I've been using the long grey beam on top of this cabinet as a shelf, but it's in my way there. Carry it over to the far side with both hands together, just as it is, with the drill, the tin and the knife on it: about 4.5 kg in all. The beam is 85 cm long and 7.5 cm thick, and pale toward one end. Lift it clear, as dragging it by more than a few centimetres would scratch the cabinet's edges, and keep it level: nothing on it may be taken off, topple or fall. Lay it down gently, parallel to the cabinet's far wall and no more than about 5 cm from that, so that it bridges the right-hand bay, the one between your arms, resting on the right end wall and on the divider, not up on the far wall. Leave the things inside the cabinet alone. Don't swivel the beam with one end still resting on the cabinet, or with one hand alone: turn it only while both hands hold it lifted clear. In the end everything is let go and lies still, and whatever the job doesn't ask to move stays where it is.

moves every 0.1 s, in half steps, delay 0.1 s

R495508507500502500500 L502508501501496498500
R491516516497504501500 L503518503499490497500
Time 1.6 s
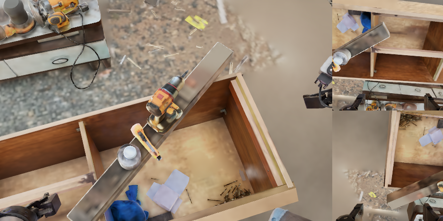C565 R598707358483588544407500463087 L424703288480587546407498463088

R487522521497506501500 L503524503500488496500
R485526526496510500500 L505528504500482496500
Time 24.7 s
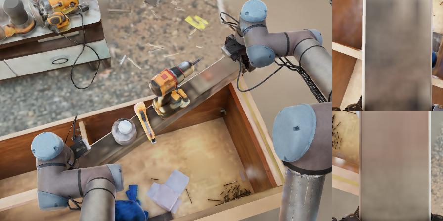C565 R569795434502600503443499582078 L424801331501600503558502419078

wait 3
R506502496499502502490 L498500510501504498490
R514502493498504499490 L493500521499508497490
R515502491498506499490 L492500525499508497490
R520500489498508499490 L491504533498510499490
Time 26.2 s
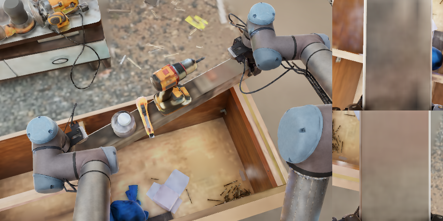C565 R575795431502600502451500587078 L421800342503600503550501414078

R520500484498510499490 L491506537498512499490
R520500484500510500490 L492506540498512499490
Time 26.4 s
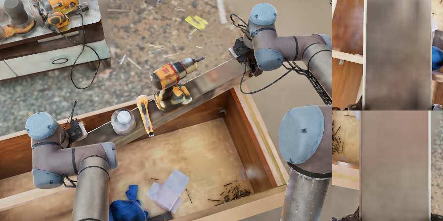C565 R576795430503600502453500588078 L420800345503600502548501413078

R520502482501510498490 L491506542498512499490
R522502483501510498490 L491506546498514499490
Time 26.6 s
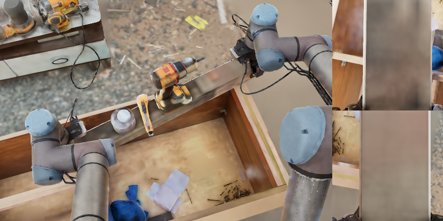C565 R577795429503600501455500589078 L419801347503600502547500412078

R519500486501510498490 L493506538498512499490
R517500485500510500490 L495506539498512499490
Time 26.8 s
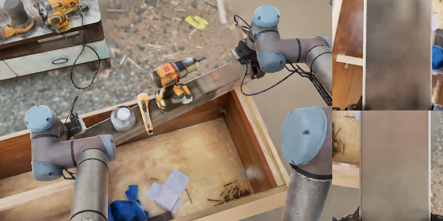C565 R579795428503600501457500590078 L419801350503600502544500410078

R518500484498510499490 L495508539498512499490
R518502484498510499490 L493508543498512499490
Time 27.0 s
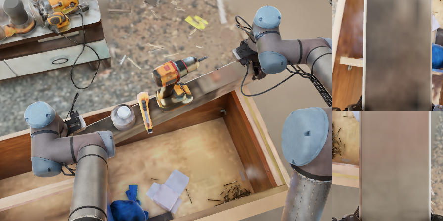C565 R580795427503600501459500591078 L418801352503600502543500409078

R518502482498510499490 L492510544498512499490
R516502483498510499490 L495508539498512499490
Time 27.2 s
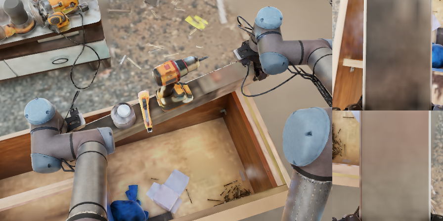C565 R581795426503600501461501592078 L418801354504600501541500409078

R516504483500510500490 L494510541498512499490
R516506483500510500490 L494512541498512499490
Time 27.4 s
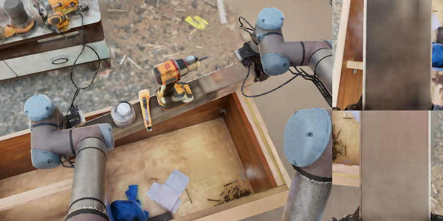C565 R582795425503600500463501593078 L417801357504600501539499408078

R516508483500510500490 L496514542498512499490
R516508483500510500490 L496514542498512499490
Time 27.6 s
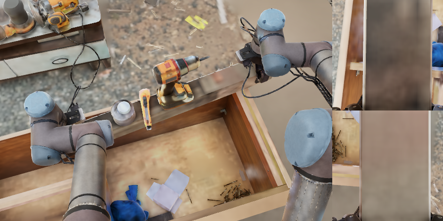C565 R583796424503600500465501594078 L417802360504600501537499407078

R512508486501508498490 L496514535498510499490
R512510488501508498490 L498516532498510499490
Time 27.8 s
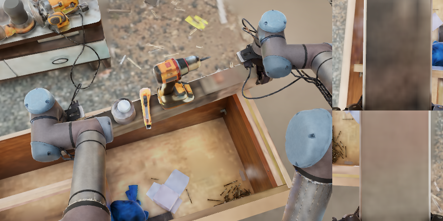C565 R584796423503600500467501594078 L416802362504600501535499406078

R509512489501506498490 L499520528498508499490
R508514490 L499522523498508499490
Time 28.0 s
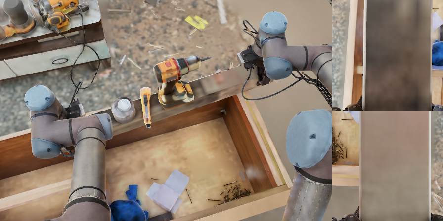C565 R584797422504600500469501595078 L416803364504600500533499406078

R508514490500504500490 L500522522498508499490
R508512492 L500522520498506499490
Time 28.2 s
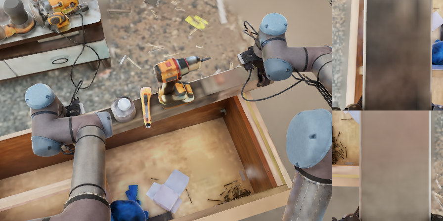C565 R585798421504600500470501595078 L416804366504600500532499405078

R508512492500504500490 L501520518498506499490
R505510493 L502518516
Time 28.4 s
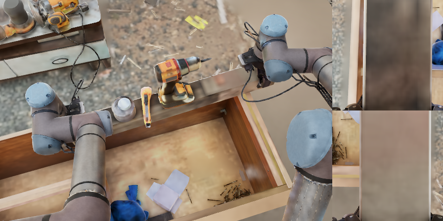C565 R585798421504600500470501596078 L416804367504600500531499405078

R504510495 L501516513
R503510497 L501516509
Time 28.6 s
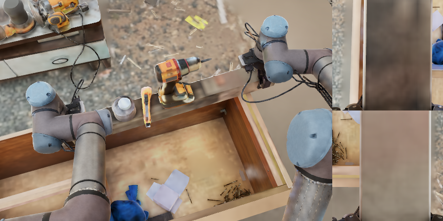C565 R586799420504600500471501596078 L415806368504600500530499405078

R503510499 L502518505
R501512498 L501518503
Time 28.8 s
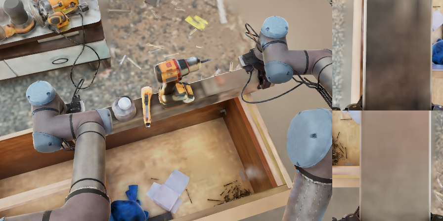C565 R586800420504600500472501596078 L415806369504600500529499404078

R500514500 L502518501
R500516500 L503518499
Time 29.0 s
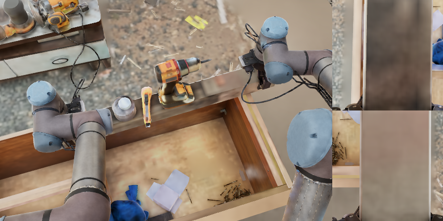C565 R586800420504600500472501596078 L415807369504600500529498404078

R500516500 L503516499
R500514500 L503516499
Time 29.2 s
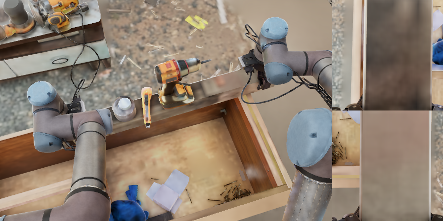C565 R586801420504600500472501596078 L415807369504600500529498404078

R501514498 L503516499
R501512498 L503514497
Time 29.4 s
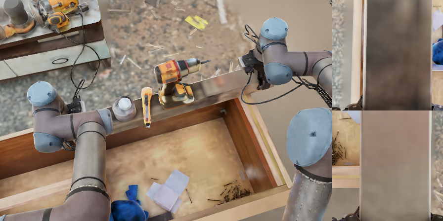C565 R586801420504600500472501596078 L415808369504600500529499404078

R501512498 L503514497
R501512498 L503514497
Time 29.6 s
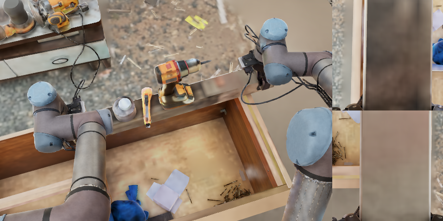C565 R586802420504600500472501596078 L415808370504600500529499404078

R501512498 L503514497
R501512498 L503516497
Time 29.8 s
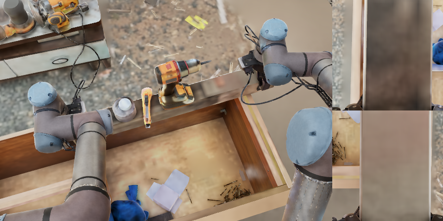C565 R586802420504600500472501596078 L415809370504600500529499404078

R501512498 L503516497
R501512498 L503514497
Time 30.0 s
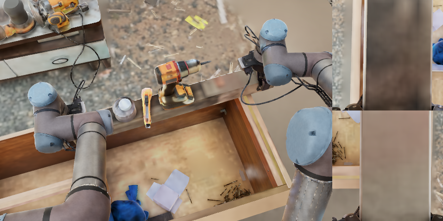C565 R586803420504600500472501596078 L415809370504600500529499404078

R501512498 L502514496
R501512498 L502514496
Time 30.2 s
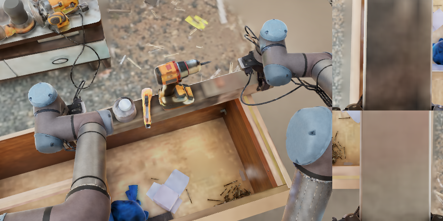C565 R586803420504600500472501596078 L415810370504600500529499404078

R500512500 L502514496
R500510500 L502512496
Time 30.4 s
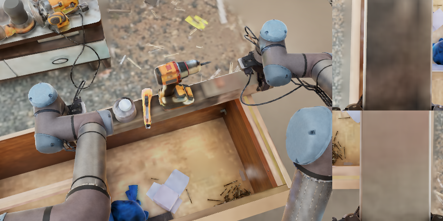C565 R586803420504600500472501596078 L415810370504600500529499404078

R500508500 L502510496
R501506498 L502508496
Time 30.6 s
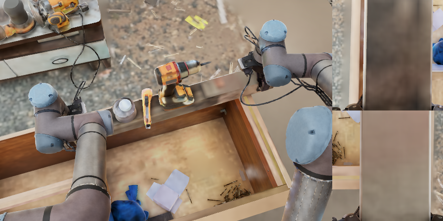C565 R586804420504600500472501596078 L415811370504600500529499404078

R501504498 L502508496
R501504498 L502508496
R501504498 L502508496
R501504498 L502508496
R500504500 L503506497
L503504497
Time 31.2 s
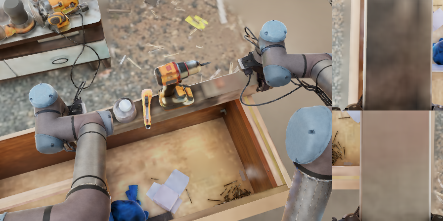C565 R586804420504600500472501596078 L415811369504600500529498404078

L503504499
hold
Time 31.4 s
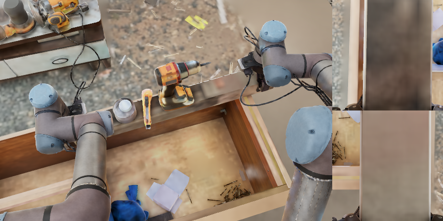C565 R586804420504600500472501596078 L416811369504600499529498404078

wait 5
R500500500 L501502498
R500502500 L500504500
R498504499
R498506499 L500506500
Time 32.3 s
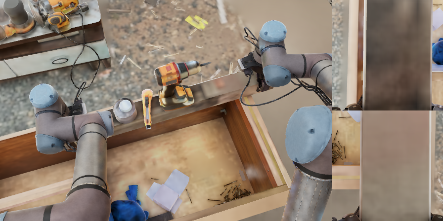C565 R586805420504600500472501596078 L416812369504600499529498404078

R498506499 L500506500
R498506499 L500506500
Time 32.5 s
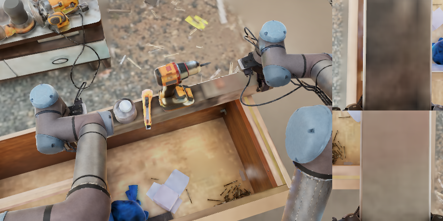C565 R586805420504600500472501596078 L416812369504600499529498404078

R499506497 L500506500
R499508497 L501506498
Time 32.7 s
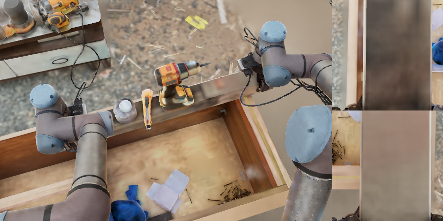C565 R586805420504600500472501596078 L416812369504600499529498404078

R499506497 L501506498
R499506497 L501506498
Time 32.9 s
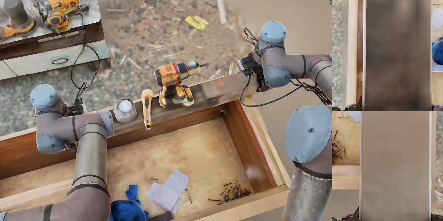C565 R586806420504600500472501596078 L416813369504600499529498404078

R500504500 L501504498
L500504500
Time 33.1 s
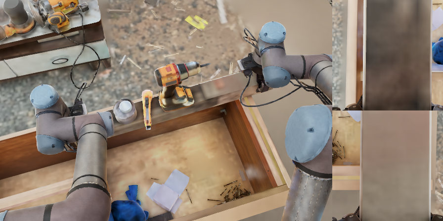C565 R586806420504600500472501596078 L416813369504600499529498404078

R500502500 L500504500
R500502500 L500504500
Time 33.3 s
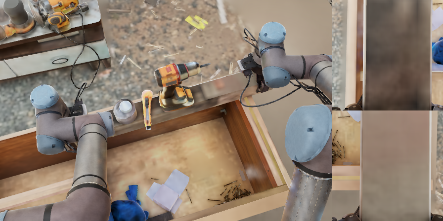C565 R586806420504600500472501596078 L416813369504600499529498404078

R500500500 L500500500
hold
R501498498
R500498496
R500498494
R501498492
R501498492
R500498496
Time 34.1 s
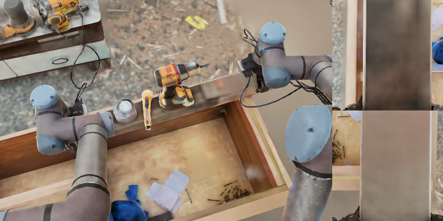C565 R586806420504600500472501596078 L415813369504600499529498404078

R501498498
R499498502
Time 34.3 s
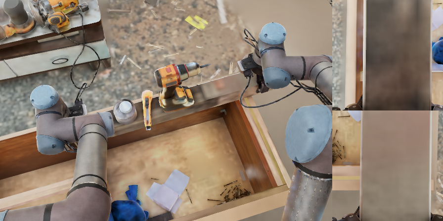C565 R586806420504600500472501596078 L416813369504600499528498404078

R501498503
hold
hold
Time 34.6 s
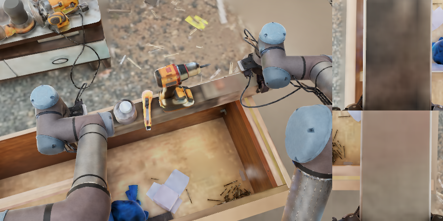C565 R586806420504600500471501596078 L416814369504600499529498404078

hold
R499498502500500500514 L500498500500500500514
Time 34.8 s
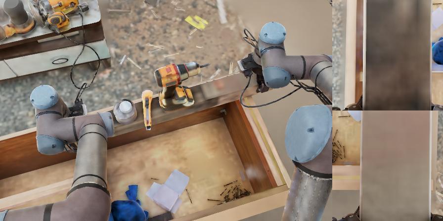C565 R586806420504600500471501596078 L416814369504600499529498404078

R500498500500500500509 L500498500500500500510
R500500500500500500509 L500498500500500500510
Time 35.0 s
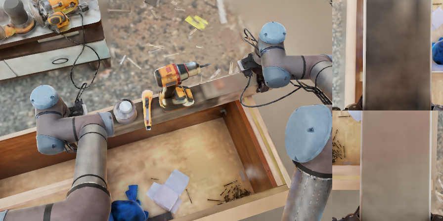C565 R586806420504600500471501596078 L416814369504600499529498404078

R500500500500500500509 L500498500500500500510
R500500500500500500506 L500500500500500500507
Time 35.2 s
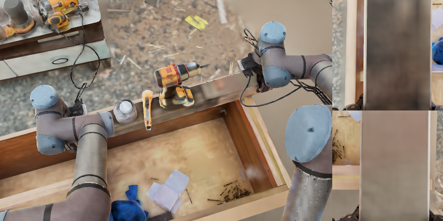C565 R586806420504600500471501596084 L416813369504600499529498404084

L498504499
L498504499
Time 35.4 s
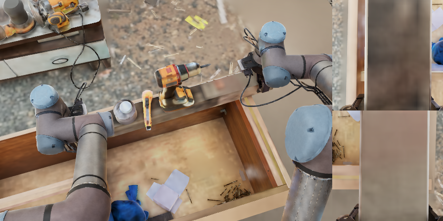C565 R586806421504600500471501596087 L416813369504600500529498404087

L498504499
L499504497
L499506497
L501504498
hold
R501488498 L500488500
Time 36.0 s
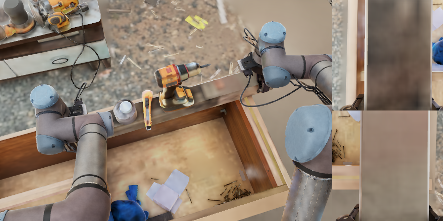C565 R586806420504600500471501596087 L416813369504600499529498404087

R498472499 L500472500
R498444499 L498444499
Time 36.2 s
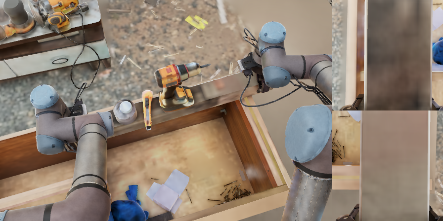C565 R586806420504600500471501596087 L416813369504600499529498404087

R497420501 L497416503
R495402502 L495396502
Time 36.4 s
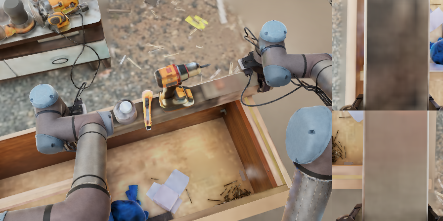C565 R586803420504600500471501596087 L416811369505600499529497404087

R495390502 L495384502
R495396502 L495390502
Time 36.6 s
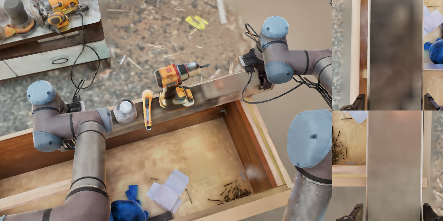C565 R586798420504600500471501596087 L415806369505600499529497404087

R495404502 L497398503
R497430503 L497424503
